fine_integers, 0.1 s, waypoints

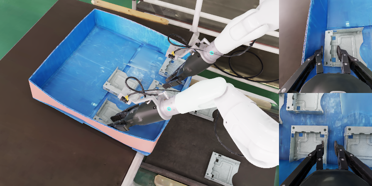R 643 -82 280, 55 6 -83, 0 -100 -7, 28. L 761 180 292, 76 14 -63, 2 -98 -19, 39. Camera 431 698 1239, 24 -57 -79, -92 -39 0
64336,-8230,27967,-29395,276,-8836,2838,76150,18008,29151,-26874,930,-12424,3887

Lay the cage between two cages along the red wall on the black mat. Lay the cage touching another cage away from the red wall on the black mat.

64660,-8297,27161,-29410,301,-8805,2862,76884,17775,28130,-26886,914,-12355,3932
